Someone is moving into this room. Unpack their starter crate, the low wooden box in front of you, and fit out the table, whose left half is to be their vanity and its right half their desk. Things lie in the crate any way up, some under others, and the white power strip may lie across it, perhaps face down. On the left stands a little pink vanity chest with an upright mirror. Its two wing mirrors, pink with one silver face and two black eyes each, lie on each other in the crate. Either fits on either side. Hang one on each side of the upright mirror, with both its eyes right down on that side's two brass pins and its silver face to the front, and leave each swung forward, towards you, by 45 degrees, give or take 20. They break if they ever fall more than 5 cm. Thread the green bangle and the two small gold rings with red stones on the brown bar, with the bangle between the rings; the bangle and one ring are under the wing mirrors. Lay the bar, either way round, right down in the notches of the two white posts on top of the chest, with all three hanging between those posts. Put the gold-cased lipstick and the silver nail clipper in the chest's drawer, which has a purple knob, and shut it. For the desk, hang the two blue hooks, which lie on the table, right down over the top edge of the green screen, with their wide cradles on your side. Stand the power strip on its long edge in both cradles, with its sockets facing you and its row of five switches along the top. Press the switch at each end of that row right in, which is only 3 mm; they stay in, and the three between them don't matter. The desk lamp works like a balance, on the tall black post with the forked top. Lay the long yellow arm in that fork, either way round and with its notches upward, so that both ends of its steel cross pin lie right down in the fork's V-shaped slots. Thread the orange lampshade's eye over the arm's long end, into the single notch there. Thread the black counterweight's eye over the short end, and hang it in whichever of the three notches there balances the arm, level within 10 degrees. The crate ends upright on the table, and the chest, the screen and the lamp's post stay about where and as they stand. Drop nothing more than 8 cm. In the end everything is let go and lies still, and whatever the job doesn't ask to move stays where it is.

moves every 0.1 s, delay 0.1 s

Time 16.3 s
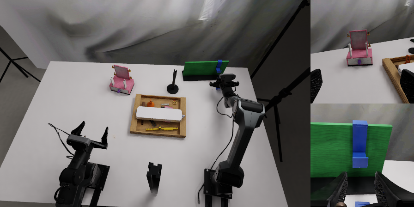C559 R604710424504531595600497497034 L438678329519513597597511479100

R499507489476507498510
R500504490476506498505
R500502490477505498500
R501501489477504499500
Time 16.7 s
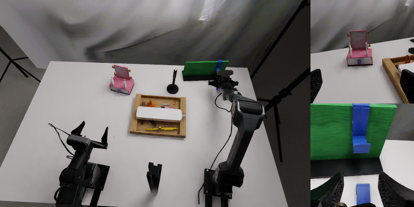C559 R603712421511554583599493492043 L438678329519513597597511479100

R501501488477503500500
R503501486477502501500
R504500484476501501500
R504501483476501502500
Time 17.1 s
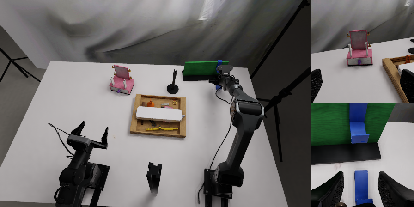C559 R603712419513572568599492490043 L438678329519513597597511479100

R505504481476500503500
R505510480475499504500
R506512480476499504500
R507511482481500503500
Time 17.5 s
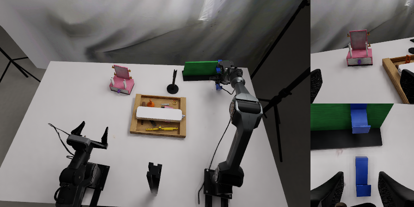C559 R603711416509586549600493494043 L438678329519513597597511479100

R507511484485500503500
R506512486486500503500
R506512488487500503500
R506512487486500503500
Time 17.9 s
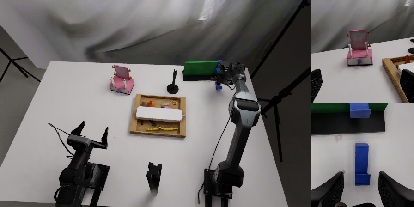C559 R604713413505593536600496496043 L438678329519513597597511479100

R505509489489500502500
R505506490493501501500
R504504492496501501500
R504502493497501501500
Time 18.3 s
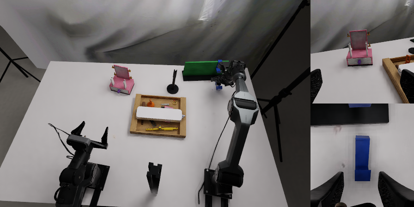C559 R604715411503596529600498497043 L438678329519513597597511479100

R504502493497501500500
R505502493497501500500
R504502495
R503501496
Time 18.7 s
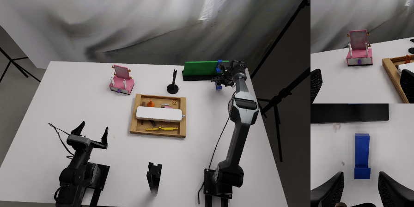C559 R604716411502596527600499497043 L438678329519513597597511479100

R502501498
hold
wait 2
R500510501499500500500
R500519502498500500500
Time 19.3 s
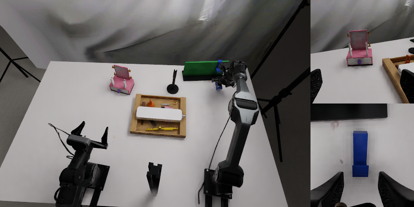C559 R605716410502596526600499496043 L438678329519513597597511479100

R500523503497500501500
R500520504
R499514504
R499509504
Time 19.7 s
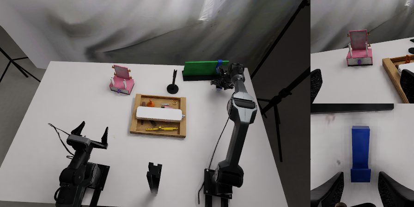C559 R605723409501598522600500496043 L438678329519513597597511479100

R500507506
R500508506
R499509506
R499508507
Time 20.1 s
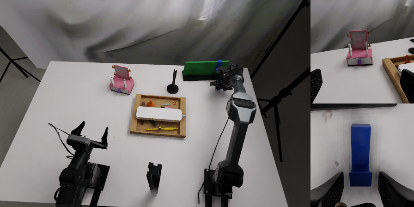C559 R605726410501598521600500496043 L438678329519513597597511479100

R499507507
R499504506
R499500506
R499498506
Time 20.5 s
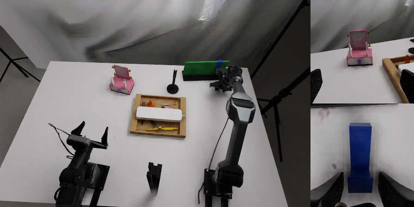C559 R605729410501598521600500496043 L438678329519513597597511479100

R499498506
R499498505
R499499505
R499499504
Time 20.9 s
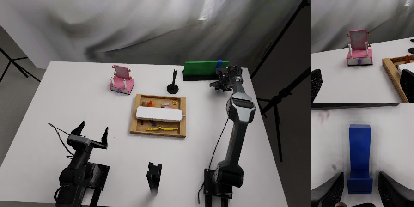C559 R605729410501598522600500496043 L438678329519513597597511479100

R499499503
R498499501
hold
hold
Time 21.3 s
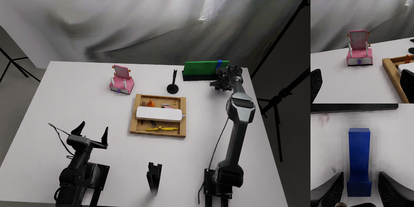C559 R605728411502597523600499496043 L438678329519513597597511479100

hold
hold
R500500499499500500460
R500500499499500500460
R500500499499500500472
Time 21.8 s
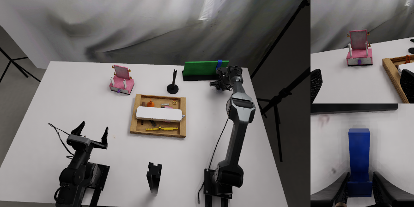C559 R605728411502597523600499496026 L438678329519513597597511479100

R500500499499500500478
R500501499499500500478
R500501499499500500478
R500478499502500499490
